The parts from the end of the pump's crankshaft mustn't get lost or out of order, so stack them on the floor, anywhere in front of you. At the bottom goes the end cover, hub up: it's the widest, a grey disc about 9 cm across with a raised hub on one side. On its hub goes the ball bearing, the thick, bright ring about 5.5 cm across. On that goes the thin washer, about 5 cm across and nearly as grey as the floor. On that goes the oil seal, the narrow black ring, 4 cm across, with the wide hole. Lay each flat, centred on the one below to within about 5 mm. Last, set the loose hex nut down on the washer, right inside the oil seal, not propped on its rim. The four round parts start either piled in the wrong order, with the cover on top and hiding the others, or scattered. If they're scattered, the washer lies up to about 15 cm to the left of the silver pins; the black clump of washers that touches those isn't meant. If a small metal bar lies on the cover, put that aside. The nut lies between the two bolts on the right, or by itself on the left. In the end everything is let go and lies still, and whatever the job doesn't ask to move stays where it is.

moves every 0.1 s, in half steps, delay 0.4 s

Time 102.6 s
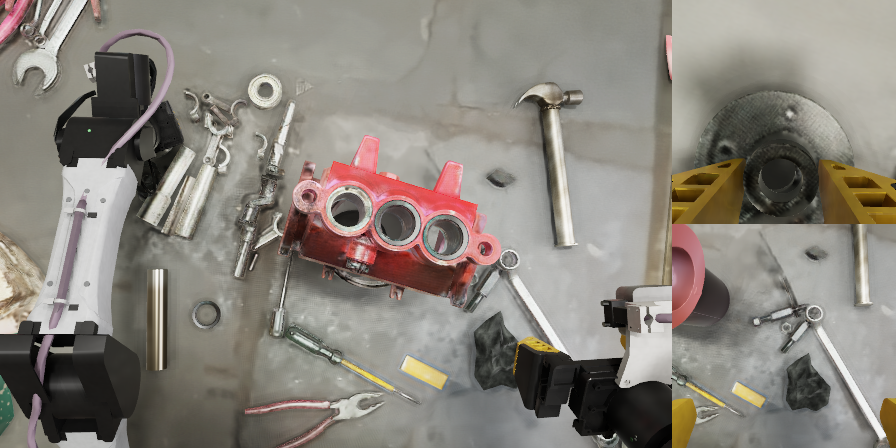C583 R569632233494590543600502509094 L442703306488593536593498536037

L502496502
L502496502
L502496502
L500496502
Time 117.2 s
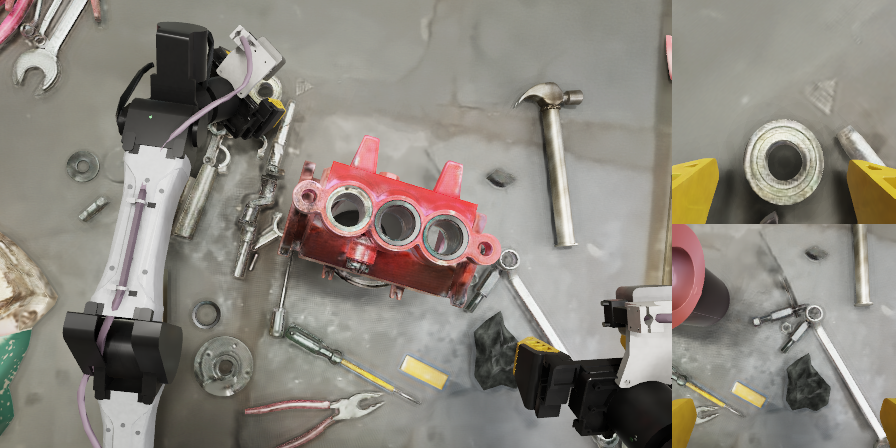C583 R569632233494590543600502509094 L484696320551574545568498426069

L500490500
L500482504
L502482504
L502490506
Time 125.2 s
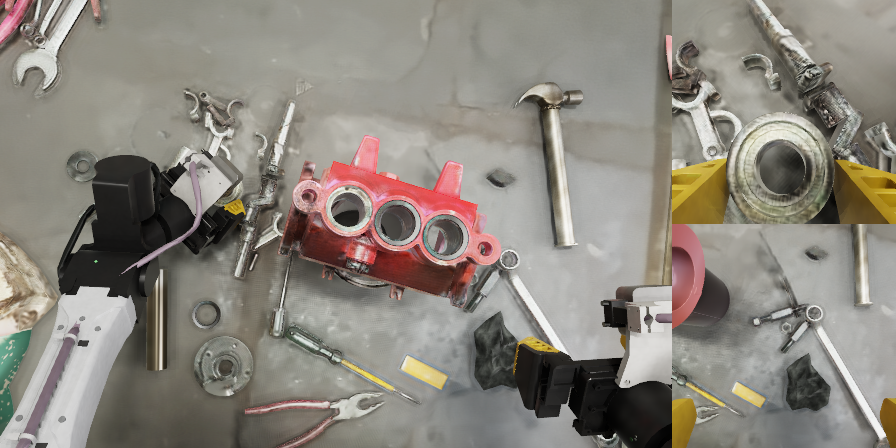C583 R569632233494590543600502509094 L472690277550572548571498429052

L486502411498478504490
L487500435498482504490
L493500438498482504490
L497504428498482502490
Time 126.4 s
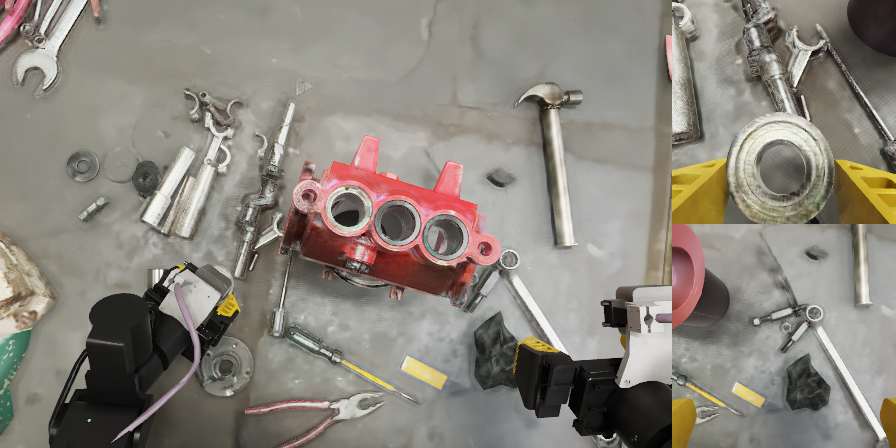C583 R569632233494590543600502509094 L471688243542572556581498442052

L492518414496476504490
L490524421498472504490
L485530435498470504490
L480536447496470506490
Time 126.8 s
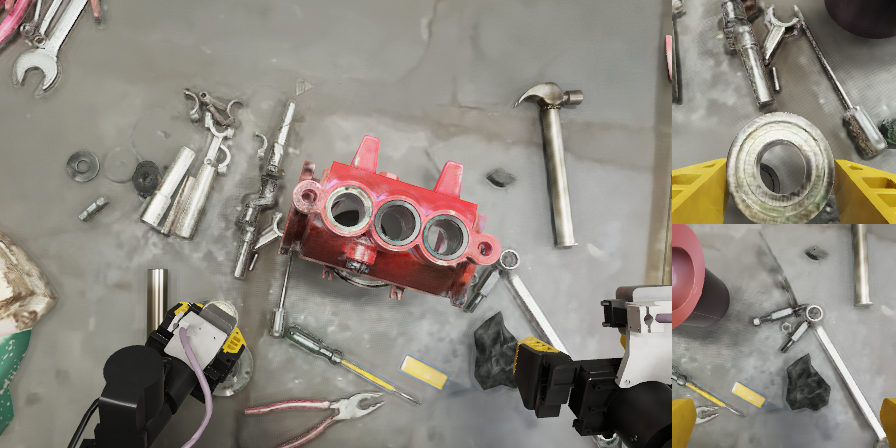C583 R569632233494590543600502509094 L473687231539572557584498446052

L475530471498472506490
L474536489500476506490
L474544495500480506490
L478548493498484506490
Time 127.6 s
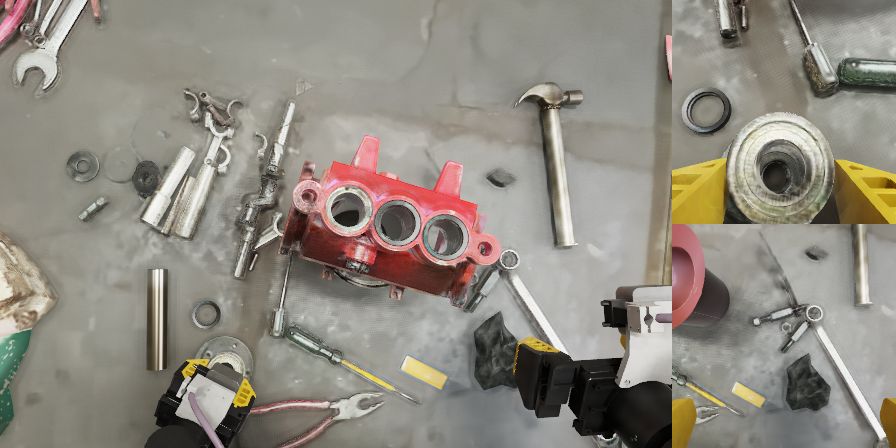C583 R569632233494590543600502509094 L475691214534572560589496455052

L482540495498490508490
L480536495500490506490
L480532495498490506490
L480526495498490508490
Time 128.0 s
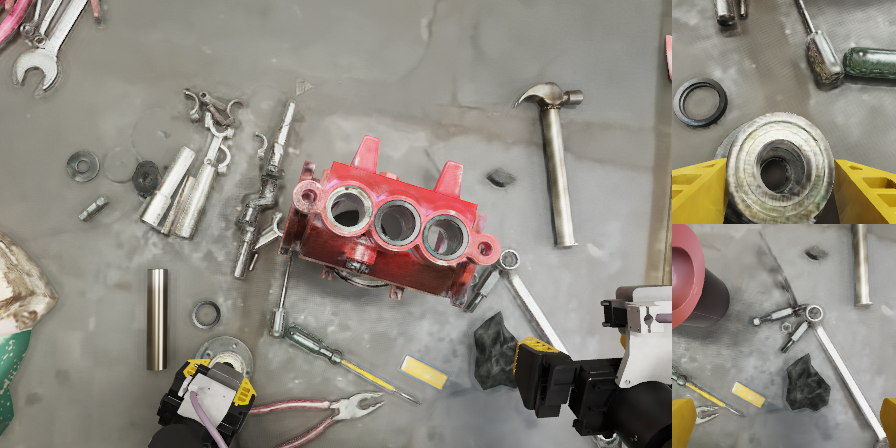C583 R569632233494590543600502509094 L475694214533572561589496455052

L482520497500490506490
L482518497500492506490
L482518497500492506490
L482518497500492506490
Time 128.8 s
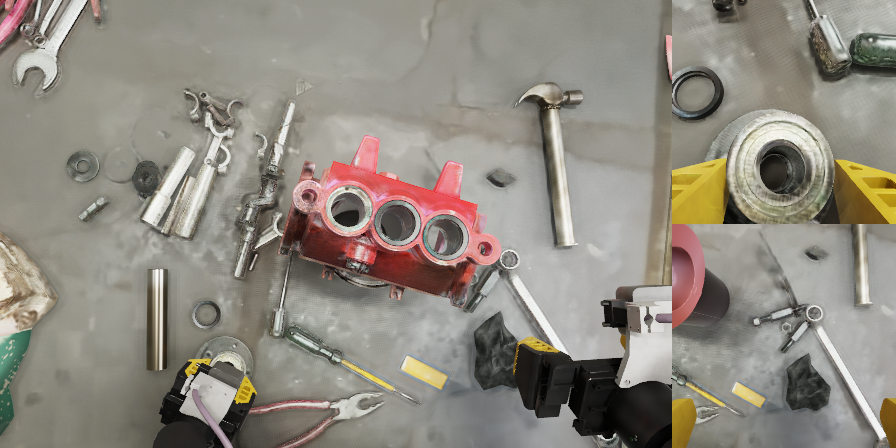C583 R569632233494590543600502509094 L474698213532573561590497456052

hold
hold
hold
hold
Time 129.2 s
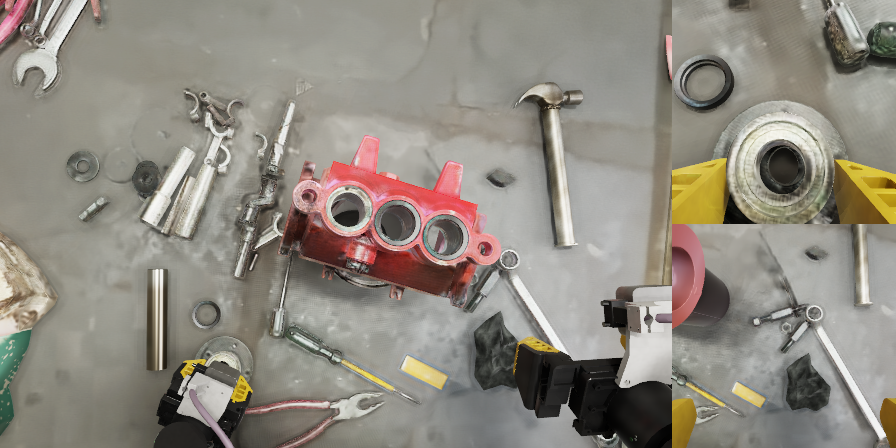C583 R569632233494590543600502509094 L473699213529573562591498459052

L500500500500500500534
L500500500500500500534
L500502500500500500520
hold
hold
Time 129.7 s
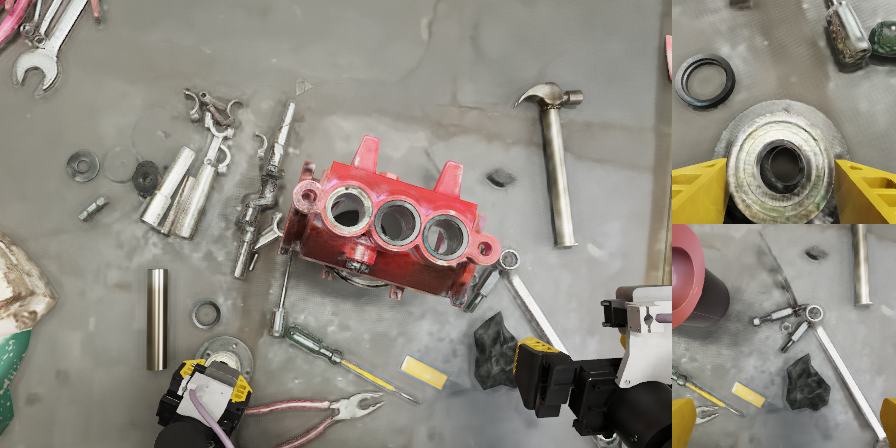C583 R569632233494590543600502509094 L473699213528573562591499459058

L498504496
L499476512502500500500
L499448526506500498500
L486440553506500496500
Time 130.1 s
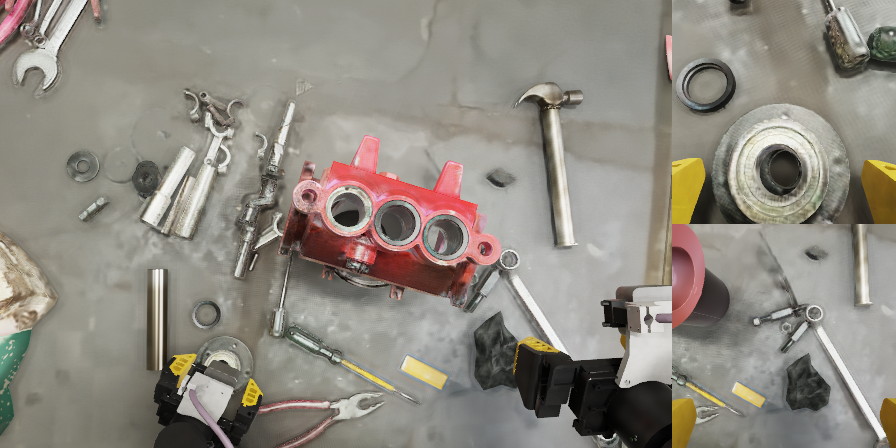C583 R569632233494590543600502509094 L473699214529573562591499459084

L474440579508498494500
L477460567502504496500
L477476561496506498500
L473474569496504498500
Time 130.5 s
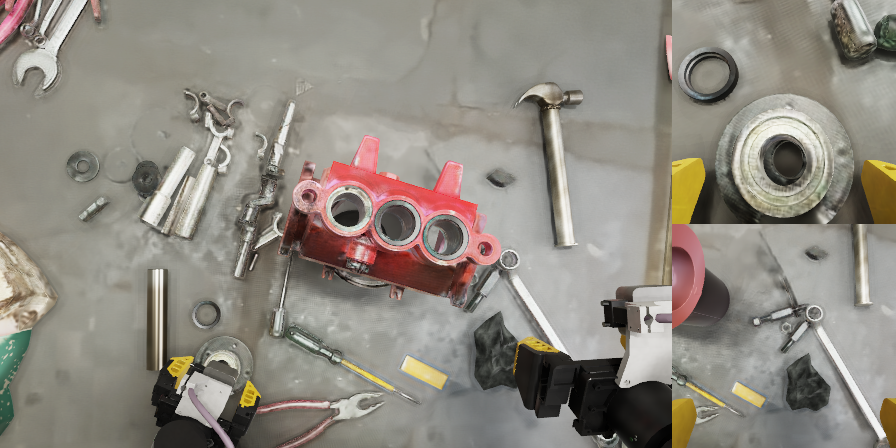C583 R569632233494590543600502509094 L471698214527574561592499462084

L466472581496500498500
L481472561
L479474563498502498500
L469474571496500498500
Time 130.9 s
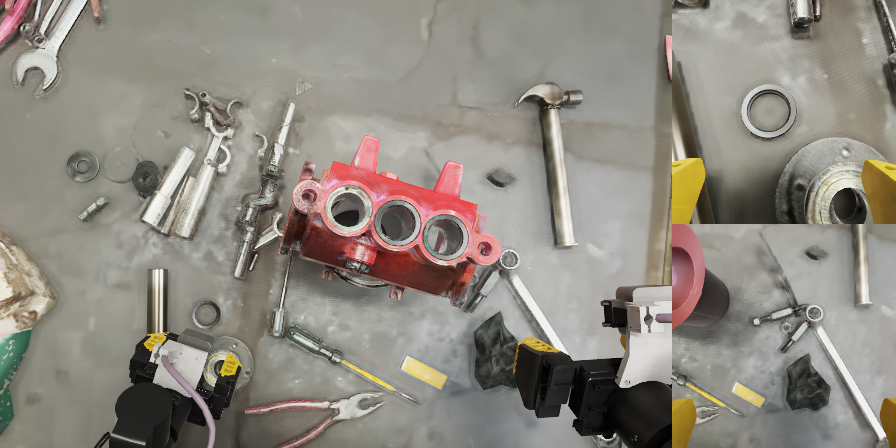C583 R569632233494590543600502509094 L464695224522577560595497469084

L456476582494494498500
L471478561
L471480559496498498496
L465482566492496500500
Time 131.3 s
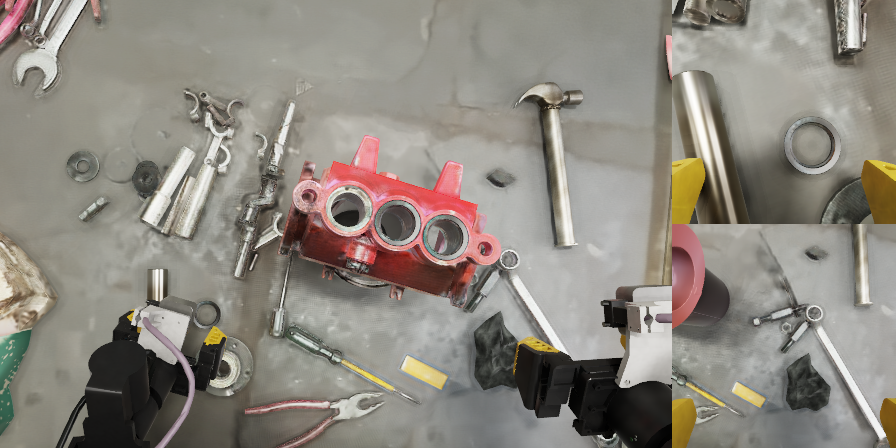C583 R569632233494590543600502509094 L458694233519580556596496473084

L454480582492494500500
L467480565
L463482562498496500500
L457484566494494500500
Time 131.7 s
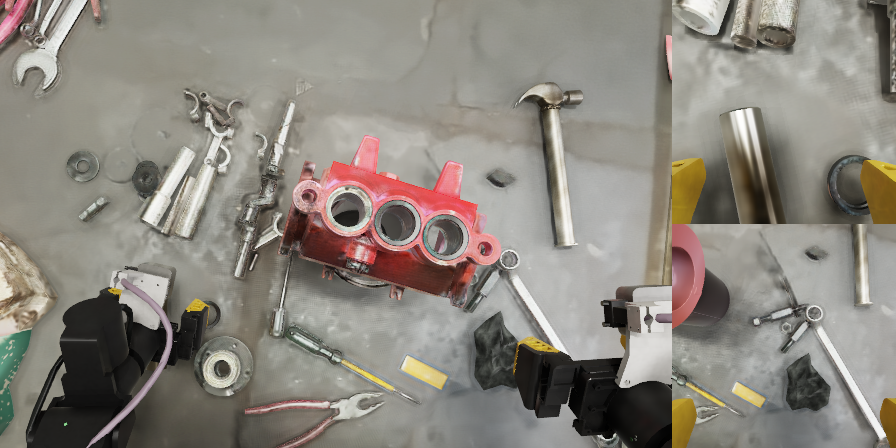C583 R569632233494590543600502509094 L452694242516584552598495479082

L446484582492490502500
L459484562496494502500
L457484562496492502492
L449486566492490502492
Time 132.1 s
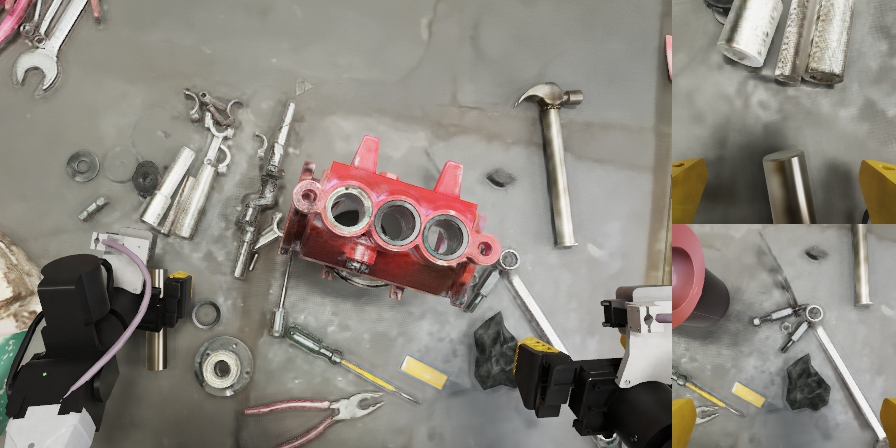C583 R569632233494590543600502509094 L446694251513588547599494485081

L436488581492486504500
L451488560496490504500
L451488560496488504500
L447488564492486504500
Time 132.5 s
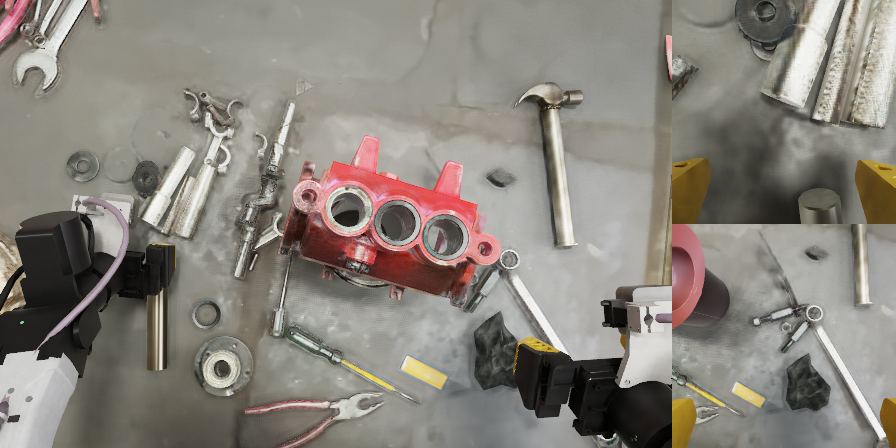C583 R569632233494590543600502509094 L441693260511591541599492490076

L434490581490482504500
L447492558496486502500
L447492558494486504494
L445490558490484502494
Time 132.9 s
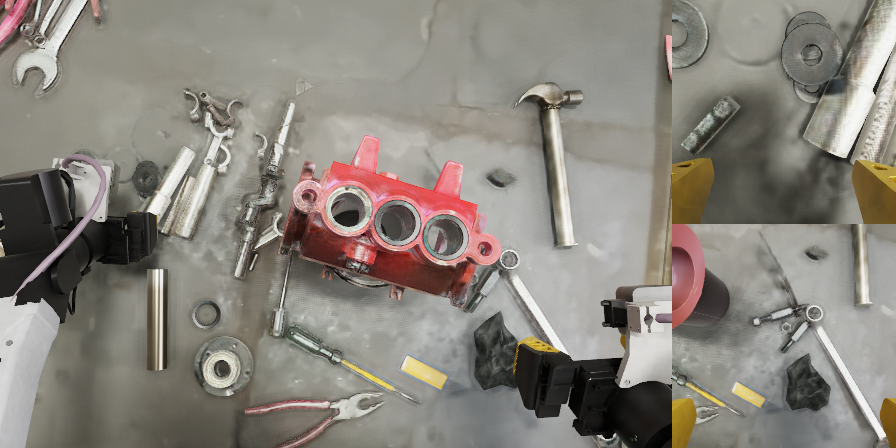C583 R569632233494590543600502509094 L434693269508593535600493495074

L441492569492482504500
L445504558492482504500
L454510546492482504500
L460512536494484504500
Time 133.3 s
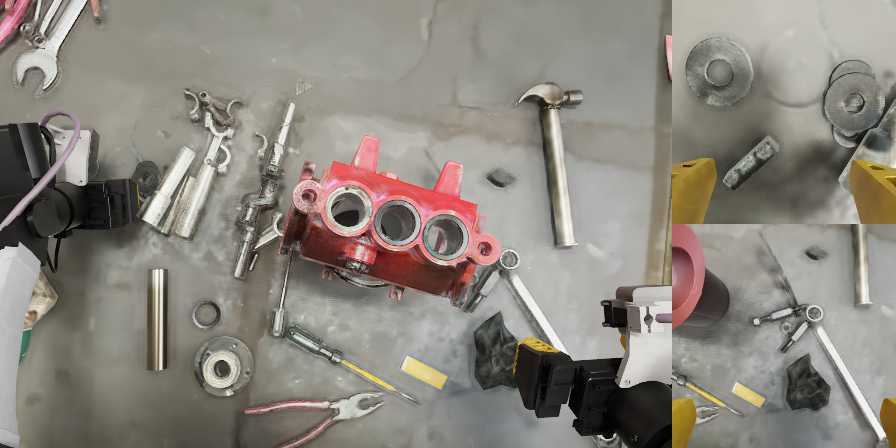C583 R569632233494590543600502509094 L428692278505596528600494502070

L465512530496486504500
L469506521498488502500
L473508513500492502500
L480510507
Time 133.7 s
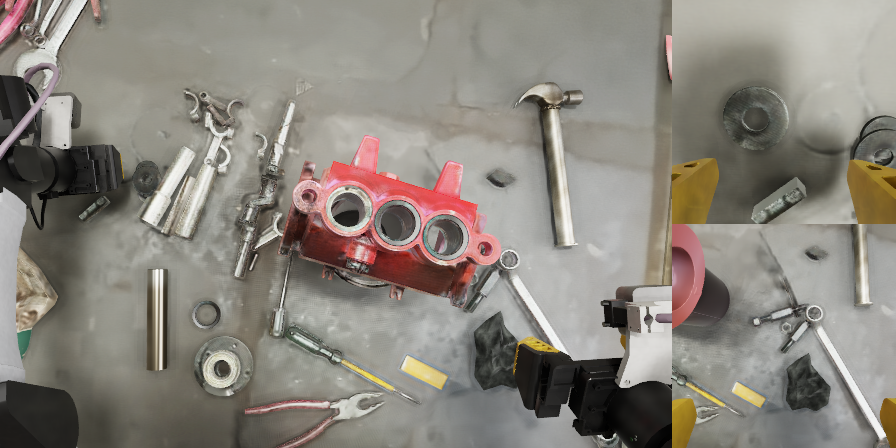C583 R569632233494590543600502509094 L422694287502598522599496510069

L482514505
L482518505
L482524503
L484528497
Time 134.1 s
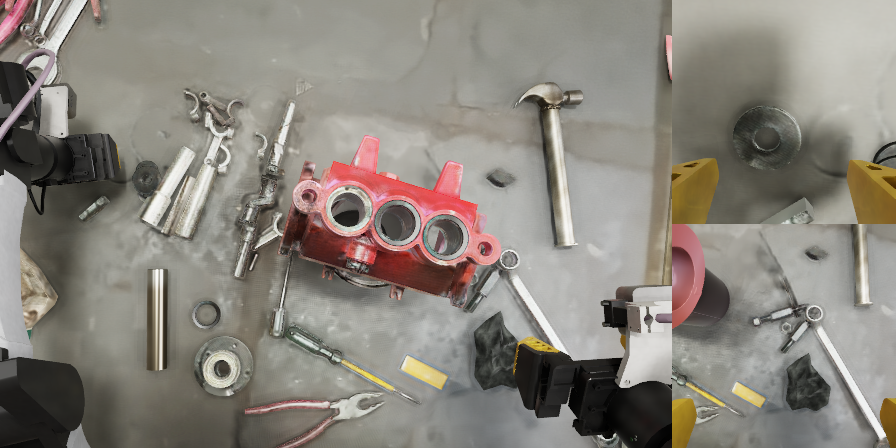C583 R569632233494590543600502509094 L420695289500598519599497514069

L484528493
L486524491494496498500
L486522493
L484520493
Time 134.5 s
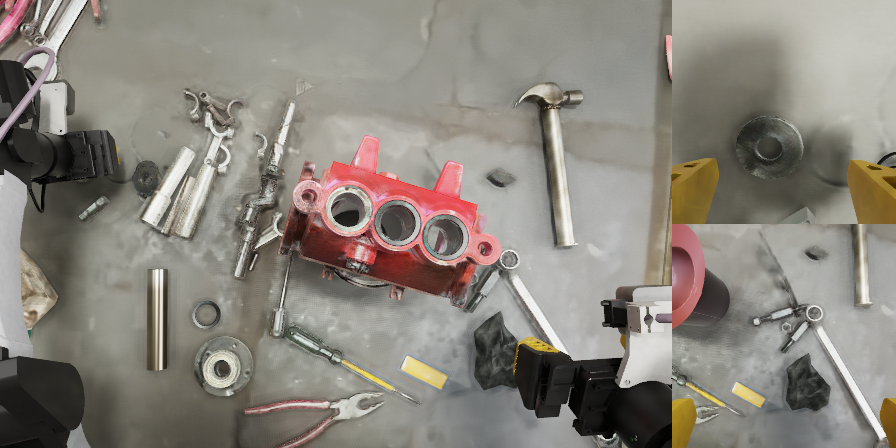C583 R569632233494590543600502509094 L420695291499598522599498514069

L484516495
L488508497
L494502500
L500494504
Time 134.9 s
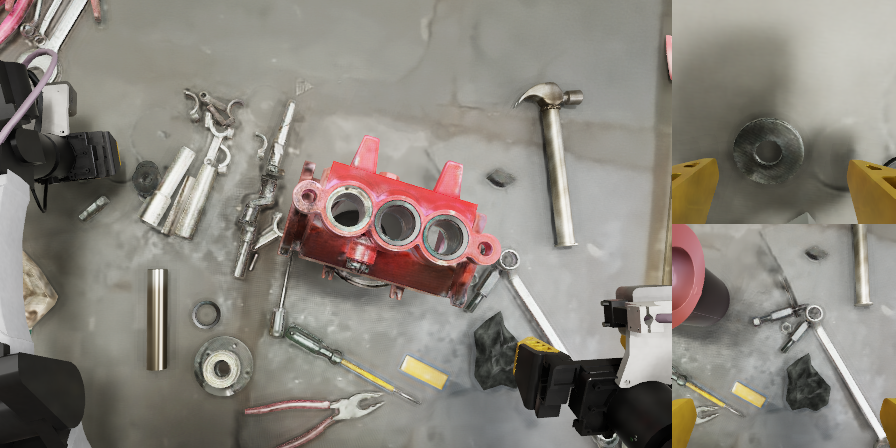C583 R569632233494590543600502509094 L419697291499598521599498514069

L500492506
L500492506
L500494504
L502496502
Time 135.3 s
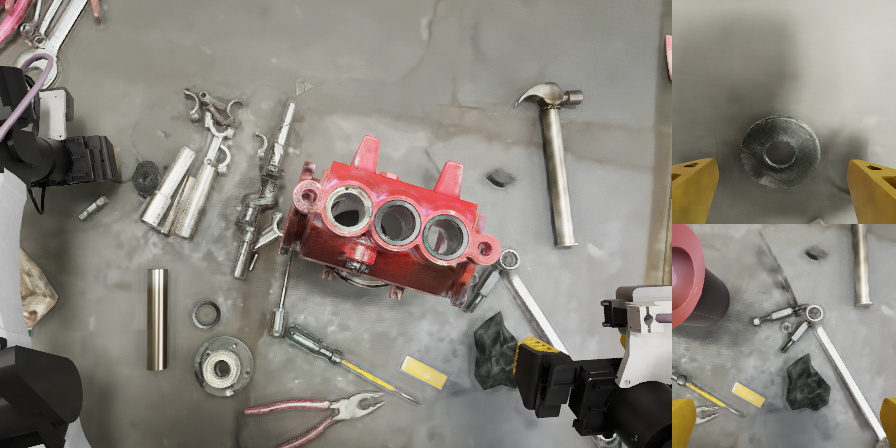C583 R569632233494590543600502509094 L418700289500598518599498516069

hold
hold
hold
hold
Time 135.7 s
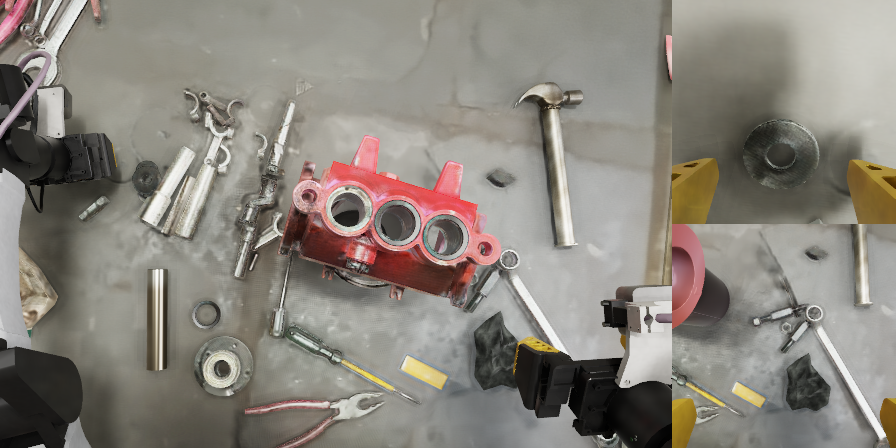C583 R569632233494590543600502509094 L417699290499598519599498516069

L500510498
L496518498
L496524498
L498532492
L499534486
L499534486
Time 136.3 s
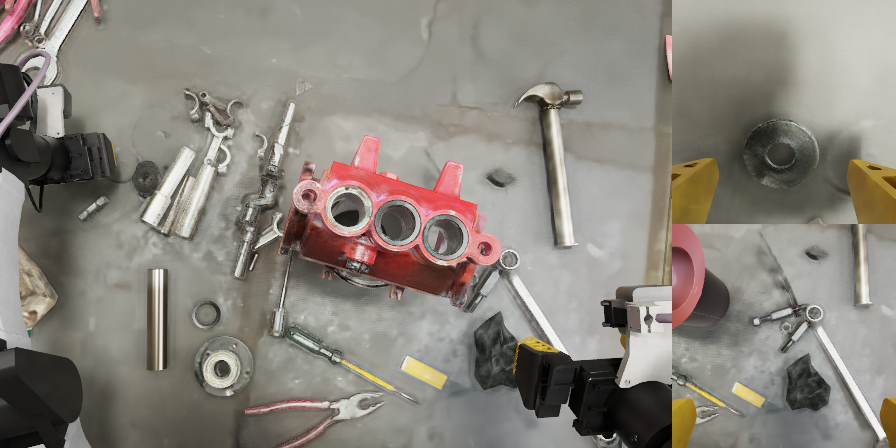C583 R569632233494590543600502509094 L417699291499598520599498516069

L499534486
L499534488
L501536486
L501530486
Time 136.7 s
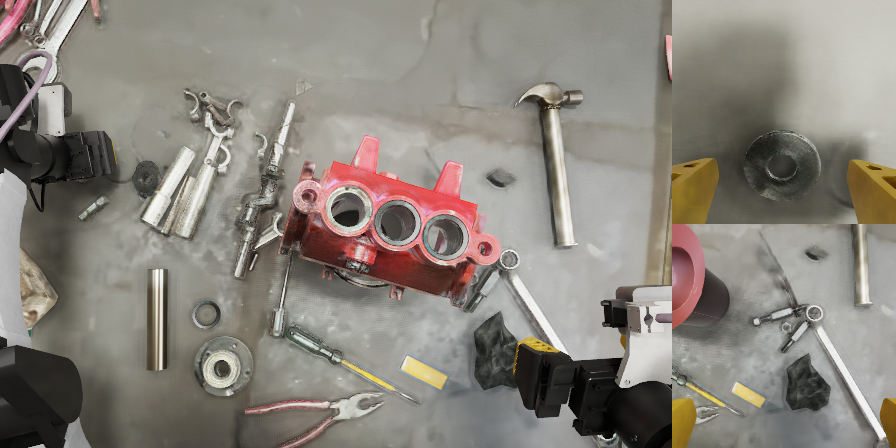C583 R569632233494590543600502509094 L417700291499598522599498516069

L501526486
L501522486
L501522488
L501522488
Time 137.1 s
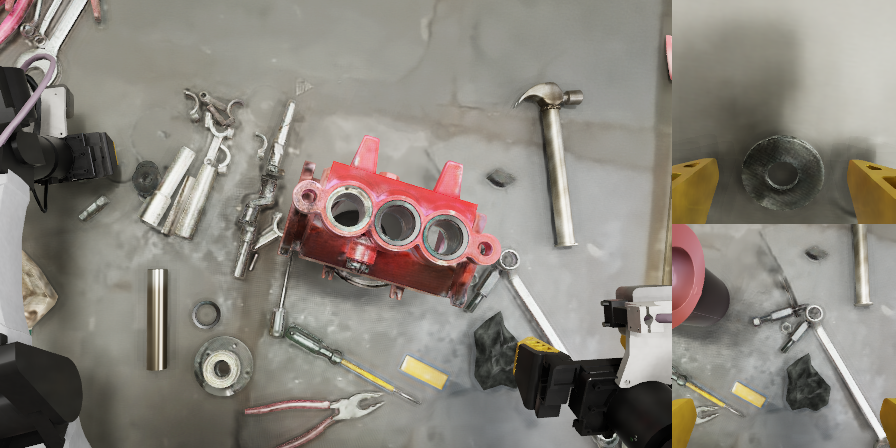C583 R569632233494590543600502509094 L417702292499598522599498516069

L501520488
L500516490
L498510494
L498506496
L498506496
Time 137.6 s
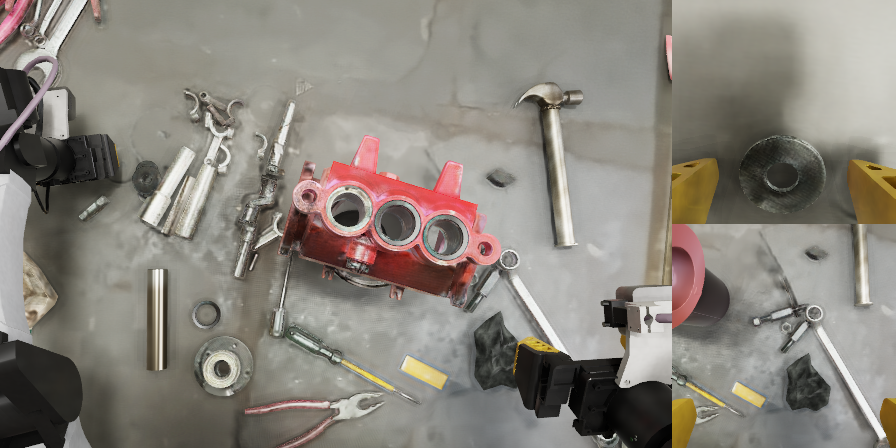C583 R569632233494590543600502509094 L417703291499598521599498516069

L498506496
L498506496
L498506496
L498506496
L498506496
L498506496
L498506496
L498506496
L500504496500500500492
L500502496500500500492
L500502494498500500489
L502502492496500500492
L502502492
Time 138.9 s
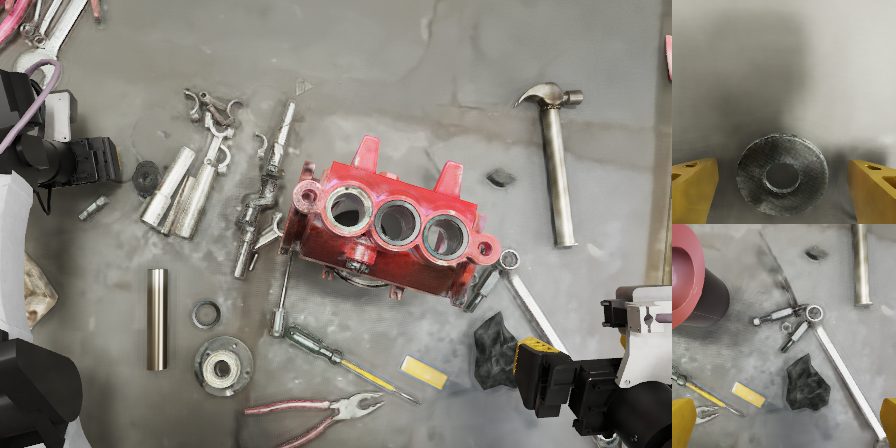C583 R569632233494590543600502509094 L417704290499598520599498516067

L504502492
L504502494
L504502494
L504502494
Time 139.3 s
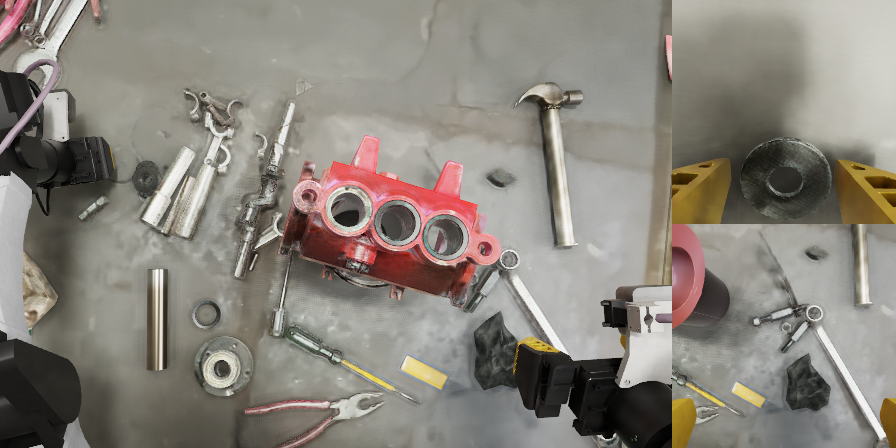C583 R569632233494590543600502509094 L417704291499598521599498516054

L504502496
L504502496
L504502498
L504502498
L502502498498502500492
L502502498498502500492
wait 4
L500500502500500500494
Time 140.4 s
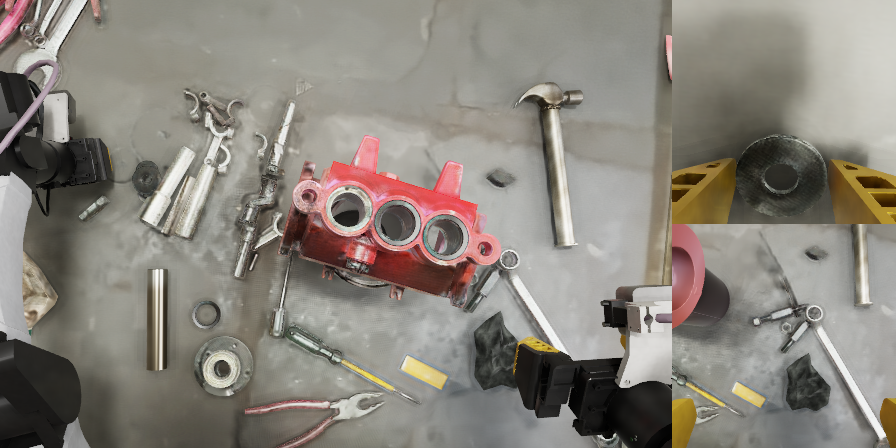C583 R569632233494590543600502509094 L417704290499598521599498516048

L500500502500500500494
L500500502502500500495
L500500504502500500505
hold
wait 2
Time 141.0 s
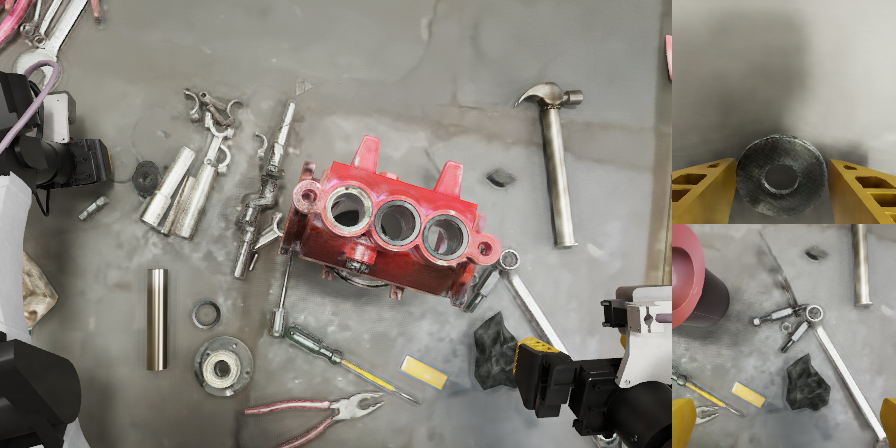C583 R569632233494590543600502509094 L417704290499598520599498516047

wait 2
L498472510504500500500
L495442518508500502500
L501408512510502502500
L507376512516504505500
L522386493518504505500
L533392477522504505500
L548396462522504505500
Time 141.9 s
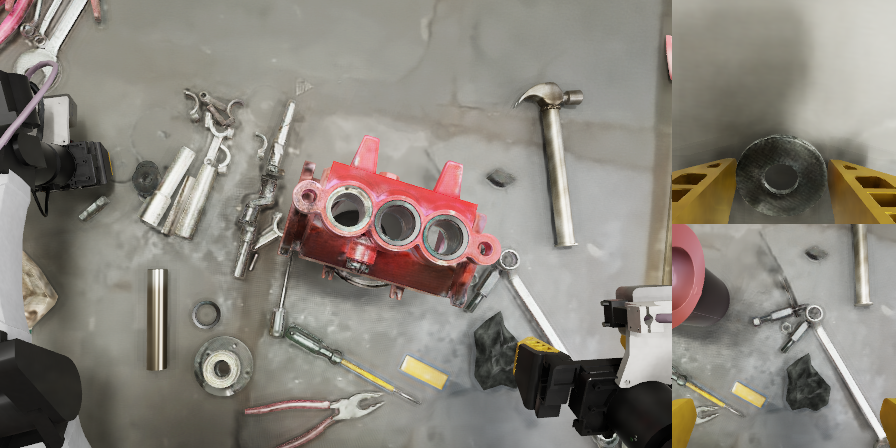C583 R569632233494590543600502509094 L417703288500599516599497517047

L539410476520504505500
L539424472520502505500
L540436462518500503500
L548438446516500503500
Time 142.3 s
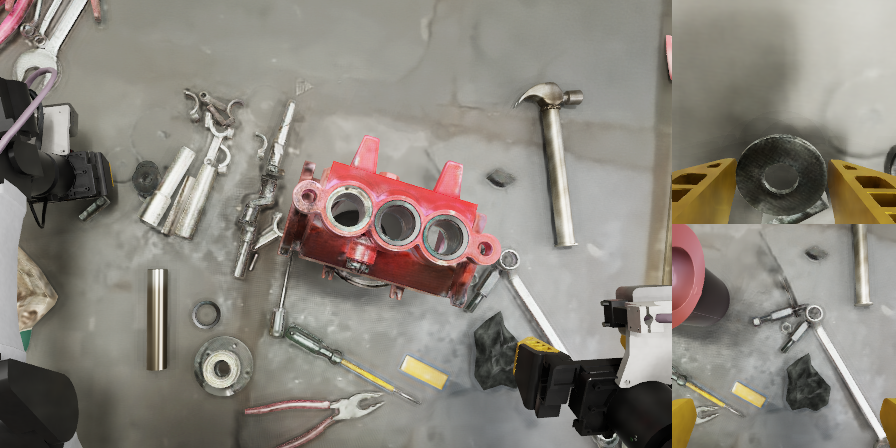C583 R569632233494590543600502509094 L421698282501599514599497515047

L537432472518498503500
L537432472520498503500
L540438466520498503500
L546442450516498503500
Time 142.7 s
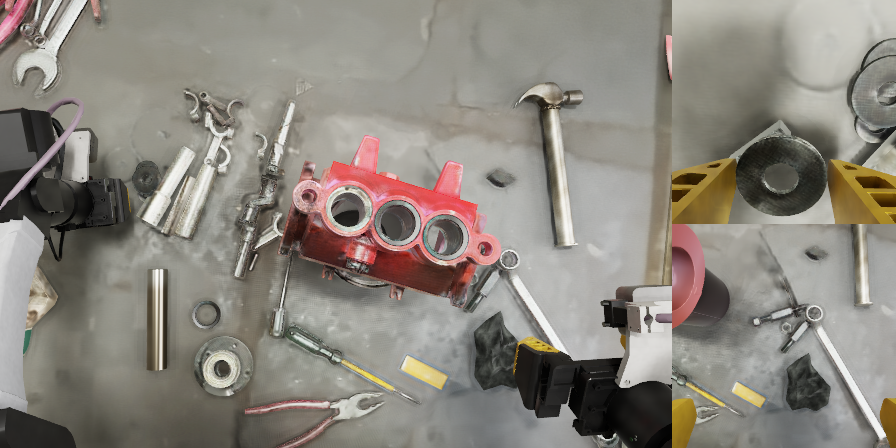C583 R569632233494590543600502509094 L428696272501599514599497511047

L535440470518498505500
L535442472520496505500
L536448464520496505500
L544450450516498503500
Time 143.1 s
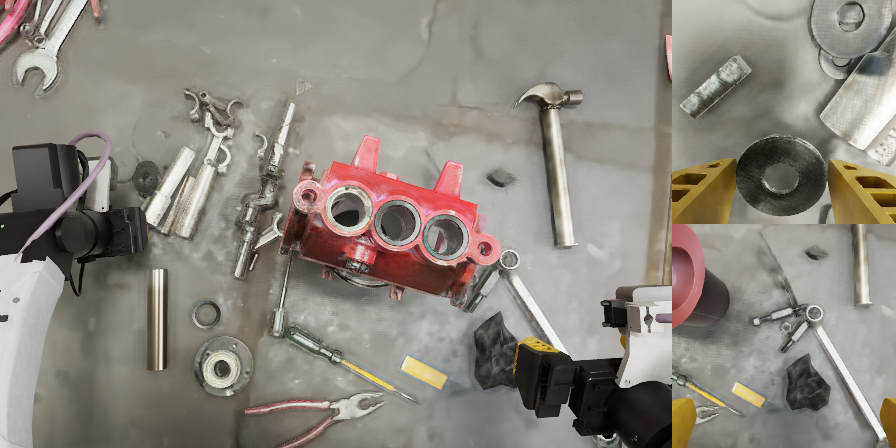C583 R569632233494590543600502509094 L435695263502599514600497509047

L533448469518496503500
L533450471518496503500
L538454464518496503500
L546456452518496503500
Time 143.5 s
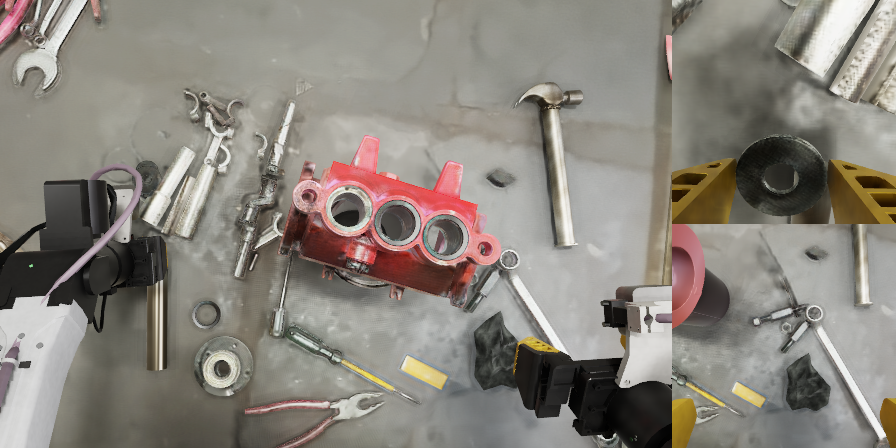C583 R569632233494590543600502509094 L443694253502599513600497507047

L533456471520496503500
L533458471518494503500
L536462464518494503500
L546464450516496501500
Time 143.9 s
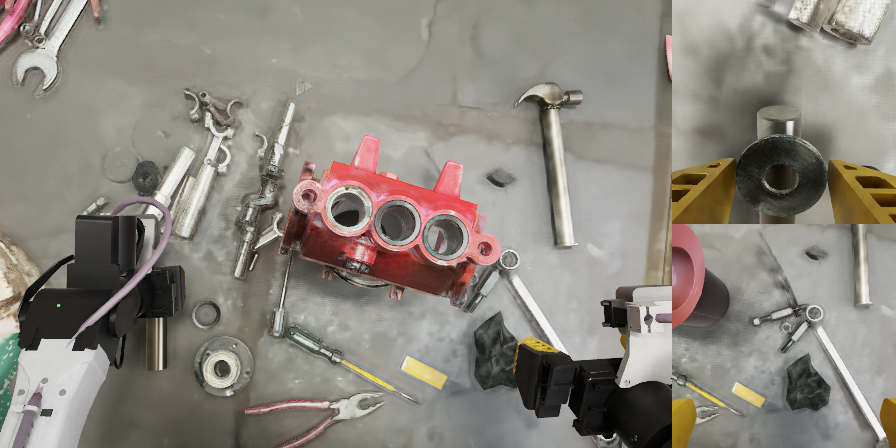C583 R569632233494590543600502509094 L450693243502599513600497505047

L533462467518494501500
L532464467516494499500
L536468458514494501500
L546470446514496501500
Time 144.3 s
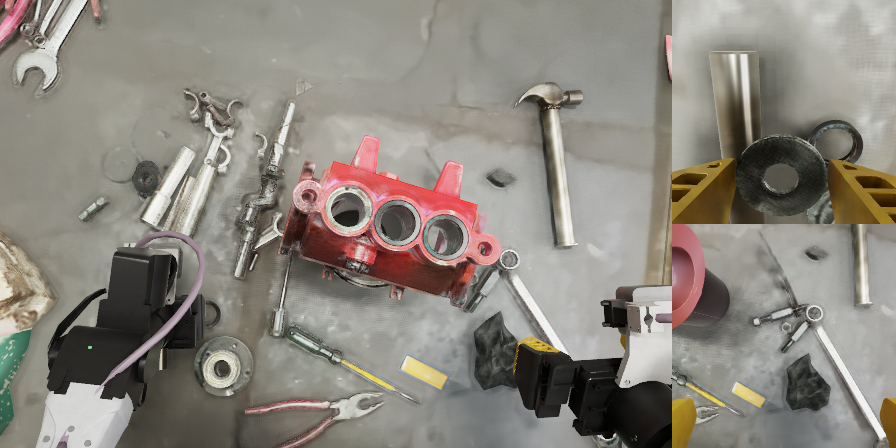C583 R569632233494590543600502509094 L457692234501599513600498503047

L531470469516492499500
L527474471516490499500
L525480469514492499500
L530482465514494499500
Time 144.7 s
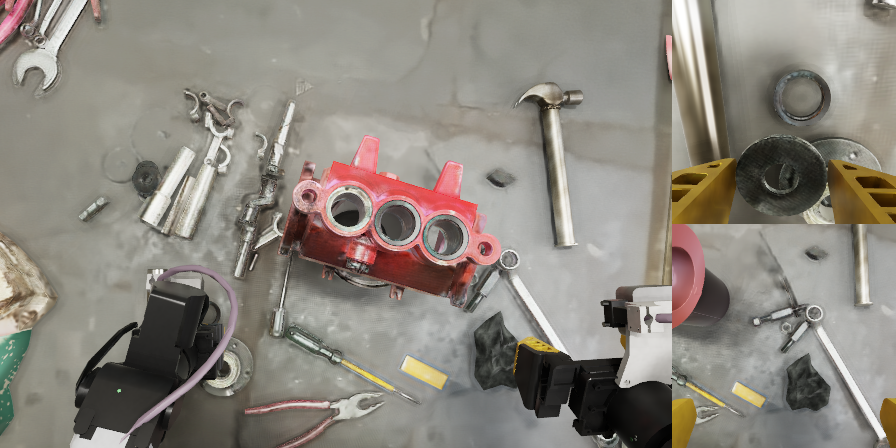C583 R569632233494590543600502509094 L464691225501599514600499501047

L519478483514492497500
L510488494514492497500
L506498502514492497500
L508502504514494497500
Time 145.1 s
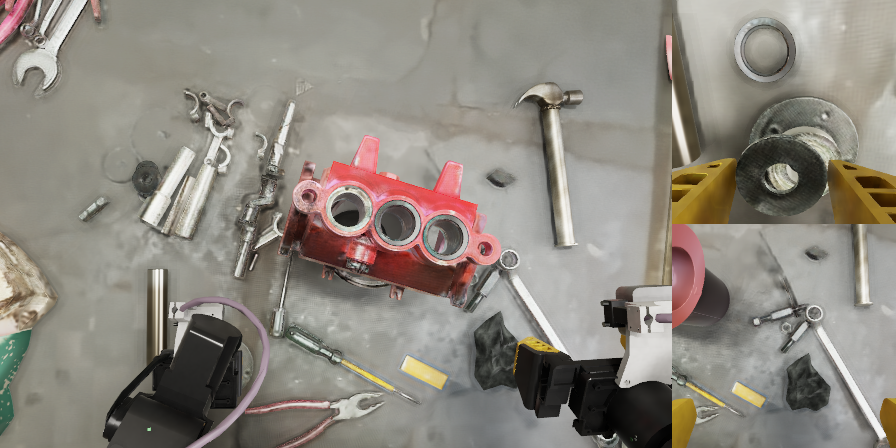C583 R569632233494590543600502509094 L470691217501599514600499499047

L508498506514494497500
L506496508514494499500
L504496510514494499500
L503498512512496499500
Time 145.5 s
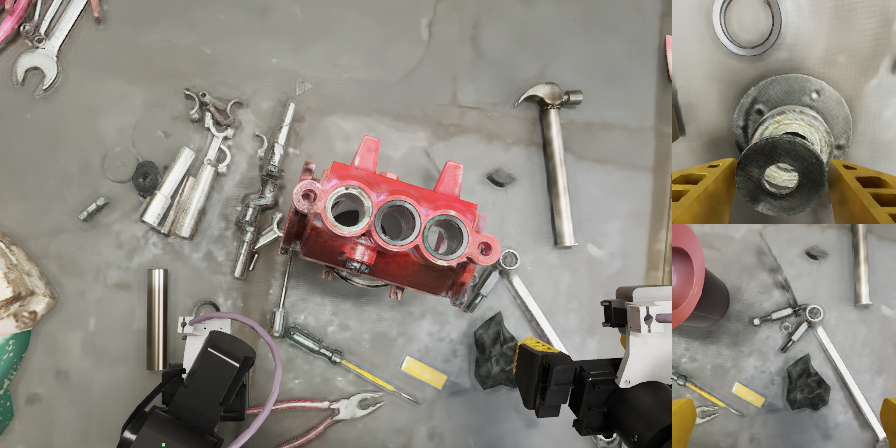C583 R569632233494590543600502509094 L472693213501599514600499500047

L501500514512496499500
L501498514512496499500
L501494512510496498500
L501492512510496498500
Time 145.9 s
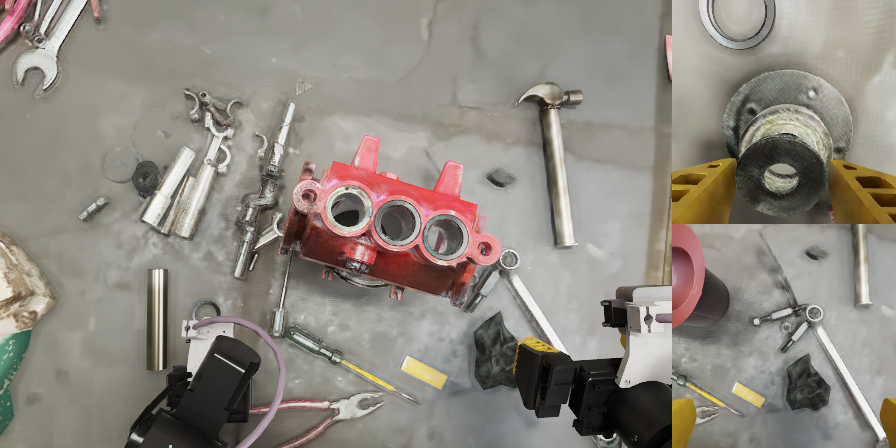C583 R569632233494590543600502509094 L472696212501599515600499501047

L501492512510496498500
L501492512510496498500
L501492512510496498500
L500492510510496498500
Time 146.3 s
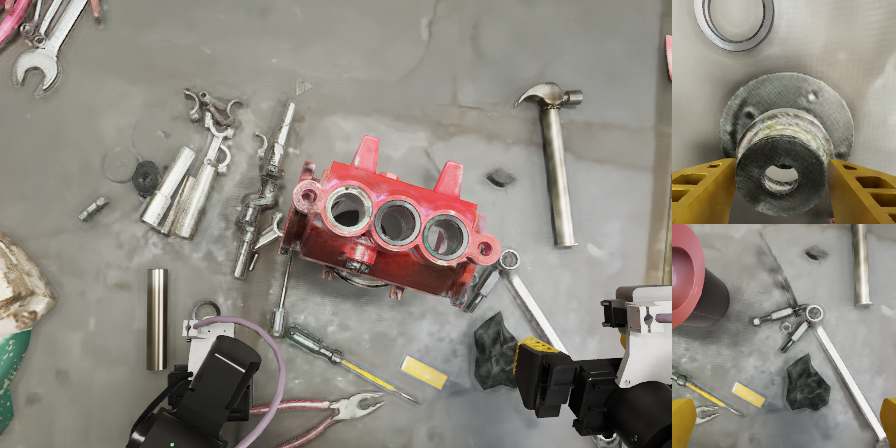C583 R569632233494590543600502509094 L473697213501599516600499501047

L500492510510496498500
L500492510508496500500
L500492510508496500500
L500492510508496500500
L500492508508498500500
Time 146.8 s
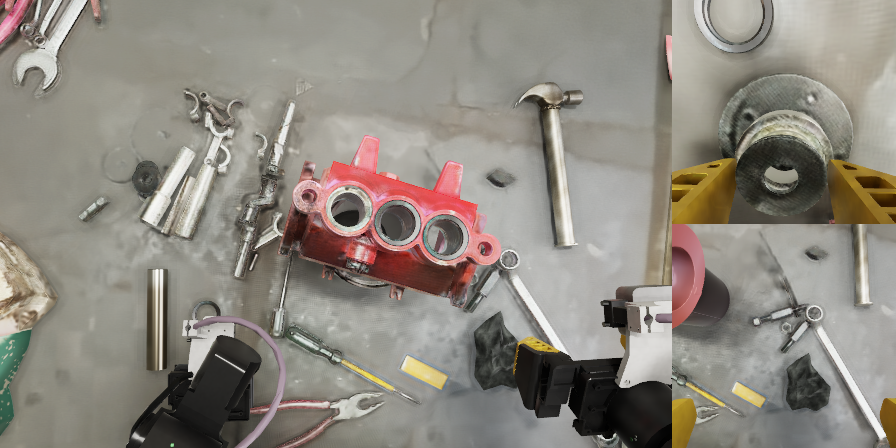C583 R569632233494590543600502509094 L473697213501599516600499501047

L500492506
L500492504
L500492504
L502494502
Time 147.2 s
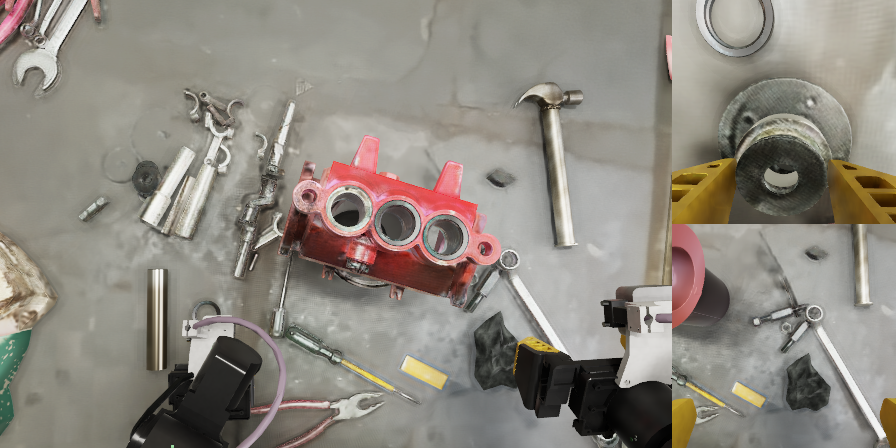C583 R569632233494590543600502509094 L473697213501598518600499502047

L502494500
L502496500
hold
hold
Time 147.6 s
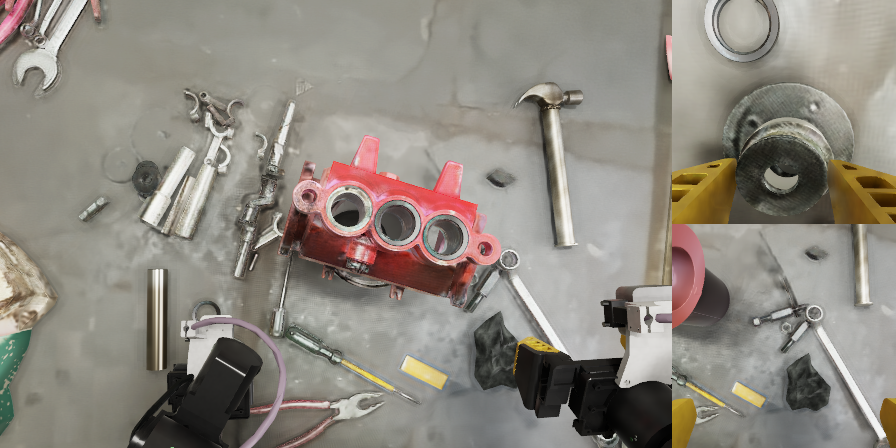C583 R569632233494590543600502509094 L472697214500598520600500503047

hold
L504502498
L508502498
L508502498
